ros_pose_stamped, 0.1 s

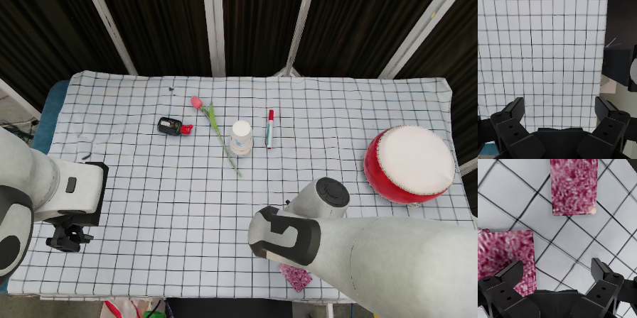R 334 -150 18, -14 17 -97, -61 76 22, 85. L 330 252 313, 0 0 -100, -100 -2 0, 85. Camera 226 -22 865, 38 -1 -93, 3 -100 2
right_pose: {position: {x: 0.3342, y: -0.1505, z: 0.0181}, orientation: {x: 0.328, y: -0.938, z: -0.105, w: 0.039}}
right_gripper: {position: 0.0850}
left_pose: {position: {x: 0.3300, y: 0.2519, z: 0.3133}, orientation: {x: 0.715, y: -0.699, z: 0.002, w: 0.000}}
left_gripper: {position: 0.0849}

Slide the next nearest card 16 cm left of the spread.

right_pose: {position: {x: 0.3185, y: -0.1300, z: 0.0164}, orientation: {x: 0.328, y: -0.938, z: -0.105, w: 0.037}}
